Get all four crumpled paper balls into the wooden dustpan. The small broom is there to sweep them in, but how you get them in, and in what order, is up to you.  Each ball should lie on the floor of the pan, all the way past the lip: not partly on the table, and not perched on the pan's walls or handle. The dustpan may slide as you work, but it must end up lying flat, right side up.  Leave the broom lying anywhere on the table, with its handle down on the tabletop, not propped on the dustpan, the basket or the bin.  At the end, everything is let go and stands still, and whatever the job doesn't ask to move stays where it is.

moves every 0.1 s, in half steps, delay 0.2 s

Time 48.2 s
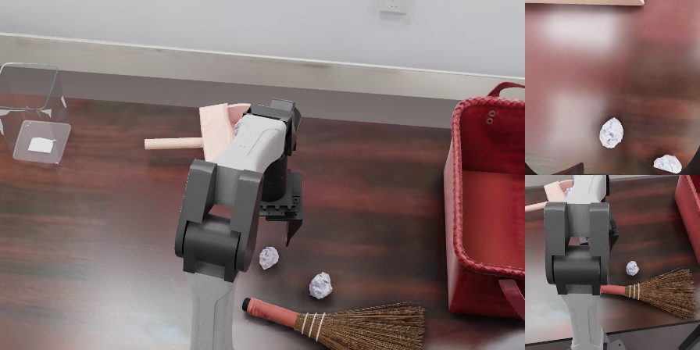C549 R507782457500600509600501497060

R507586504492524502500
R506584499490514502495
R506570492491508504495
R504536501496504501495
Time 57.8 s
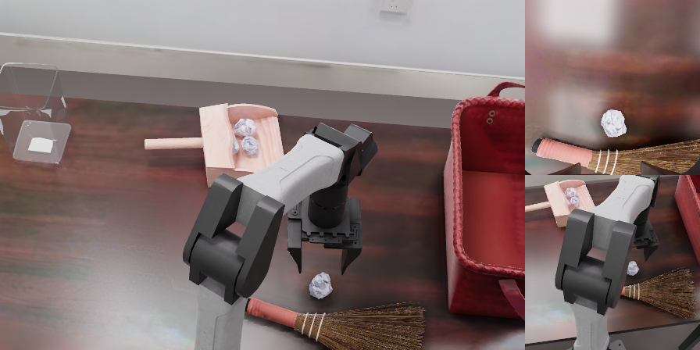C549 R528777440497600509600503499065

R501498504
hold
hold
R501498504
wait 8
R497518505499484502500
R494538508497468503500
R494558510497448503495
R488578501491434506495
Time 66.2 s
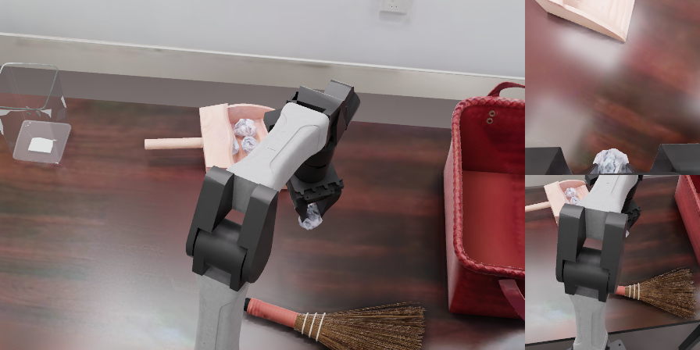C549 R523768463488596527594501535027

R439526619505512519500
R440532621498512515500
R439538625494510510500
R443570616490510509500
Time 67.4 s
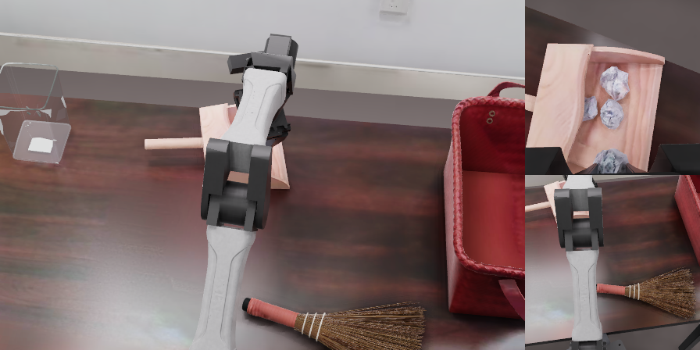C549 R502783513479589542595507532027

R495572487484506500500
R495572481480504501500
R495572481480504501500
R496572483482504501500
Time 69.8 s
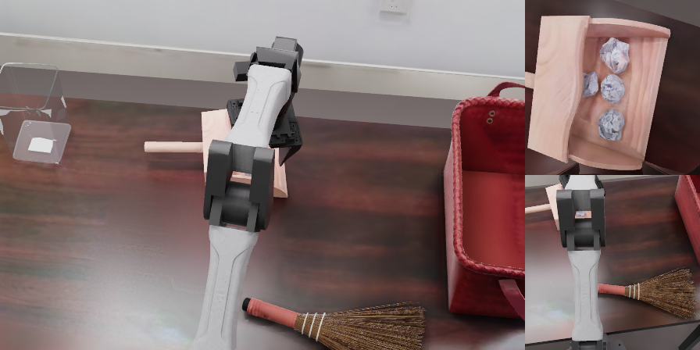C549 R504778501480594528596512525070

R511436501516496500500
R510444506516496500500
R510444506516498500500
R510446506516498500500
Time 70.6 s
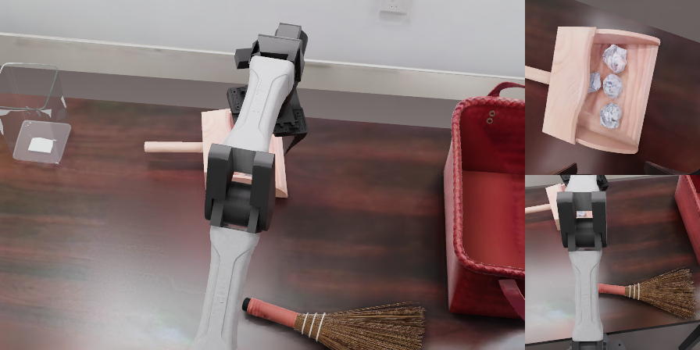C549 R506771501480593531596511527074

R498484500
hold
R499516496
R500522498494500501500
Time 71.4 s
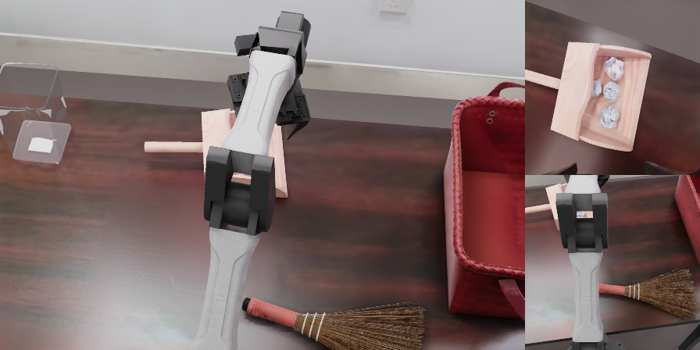C549 R506764501480590538595508529074

R500516498
R500514500
R500508502
R500508502
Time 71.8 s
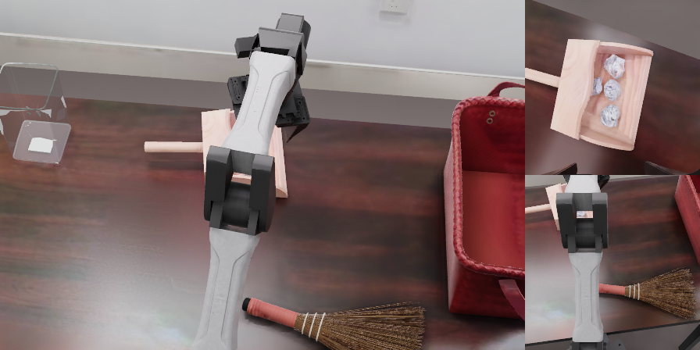C549 R506764501480591537595509529074

R500508502
R500506502
R500504502
hold
hold
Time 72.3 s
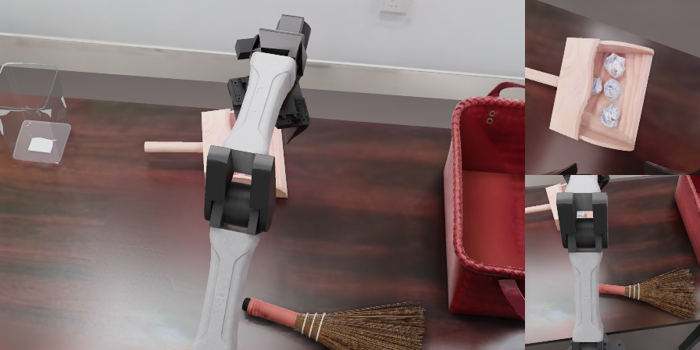C549 R506766501480591536595510529074

R500496502
R500496502
R500496502
R500496502
R500496502
R500496502
R500496502
R500496502
R500496502
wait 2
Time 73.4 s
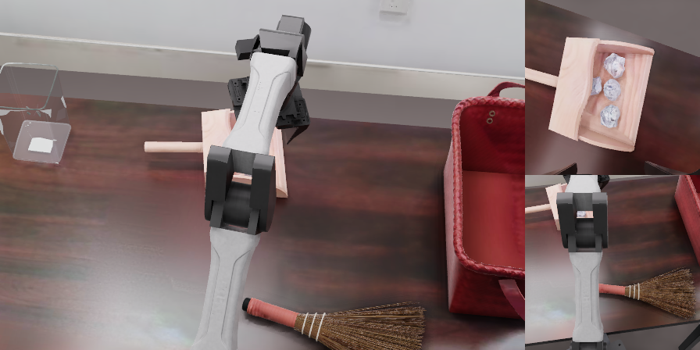C549 R506766501480591536595510529074

hold
hold
hold
hold
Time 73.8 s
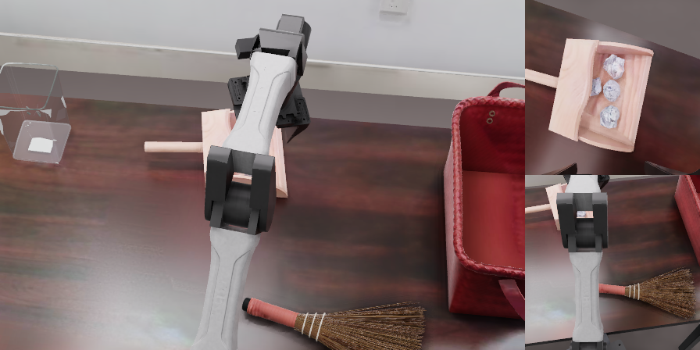C549 R506765501480591536595509529074

done
